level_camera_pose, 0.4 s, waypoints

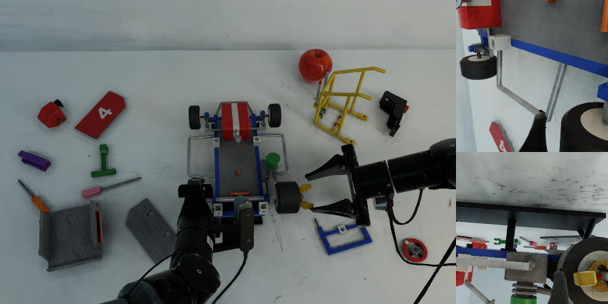R 158 607 293, -86 51 2, 4 10 -99, 56. L -51 614 280, -2 61 80, 2 80 -61, 69. Camera 684, 0 85 53, 100 0 0
R540652323414551502504510401056 L487654320498561580502580439069

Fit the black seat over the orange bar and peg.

R548647329429570506508516402055 L487650314497560580503580440070
